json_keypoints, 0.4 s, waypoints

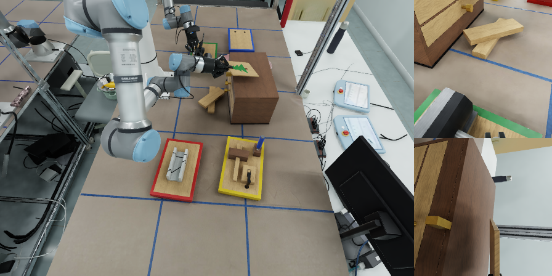R 495 -188 306, 86 38 -34, 31 14 94, 6. L 280 210 99, 29 -64 -71, -91 -41 0, 12. Camera 415 -1131 1006, -2 57 -82, 100 5 1
{"right": {"points": [391.9, -233.5, 346.7, 491.4, -190.2, 293.9, 499.5, -186.7, 318.2]}, "left": {"points": [246.0, 287.5, 184.0, 265.8, 203.7, 98.8, 294.9, 216.6, 98.9]}}

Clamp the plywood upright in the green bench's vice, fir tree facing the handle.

{"right": {"points": [395.2, -202.9, 351.2, 495.0, -157.5, 301.2, 500.2, -152.8, 319.9]}, "left": {"points": [244.9, 287.0, 183.3, 270.6, 205.6, 98.4, 289.0, 213.8, 98.5]}}
